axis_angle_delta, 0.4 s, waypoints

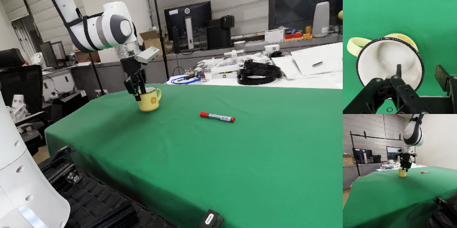R 526 229 81, 11 4 -99, -94 -32 -12, 53. Camera -5 -394 306, 69 62 -38, 61 -78 -17

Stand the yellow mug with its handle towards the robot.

position: 0.3 0.2 -0.9; rotation: 0.01 0.06 -1.00 1.0; gripper: 0.9
